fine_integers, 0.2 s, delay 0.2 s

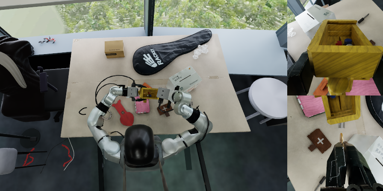R 271 -149 239, 34 31 -89, 92 -29 26, 2. L 314 -36 194, 0 -95 -32, -94 11 -33, 62. Camera 3 -15 1039, 33 -2 -94, -6 -100 0
27093,-14938,23865,-23852,-18544,-7322,155,31397,-3573,19389,12123,-17447,12451,6203

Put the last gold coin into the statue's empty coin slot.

29072,-10827,23195,-22270,-20658,-7566,32,31401,-3565,19385,12133,-17447,12437,2116
